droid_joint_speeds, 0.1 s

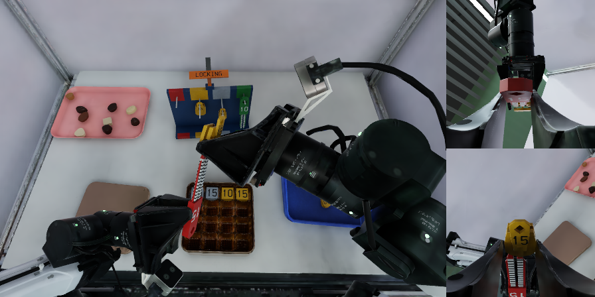R joints 46 60 67 -6 -11 44, 209 -10 438, 55 84 3, 62 -38 -69, 31. L joints -45 67 18 81 49 107, 132 26 356, -15 -92 35, 63 -36 -69, 26. Camera 27 -23 737, 49 1 -87, 1 -100 0

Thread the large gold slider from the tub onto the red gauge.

[0.06, -0.04, -0.09, 0.05, 0.05, 0.00, 1.00, 0.00, 0.00, 0.00, -0.01, 0.00, 0.00, 1.00]
